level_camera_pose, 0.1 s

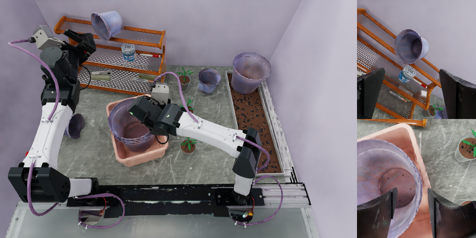R -64 728 450, -11 61 79, 99 13 4, 49. L -318 527 617, -14 -9 99, 80 -60 6, 88. Camera 950, 4 86 51, 100 -4 0
R484682362489561579599513504049 L420632404486491599580440506088

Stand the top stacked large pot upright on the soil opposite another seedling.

R486681363490558581599515502050
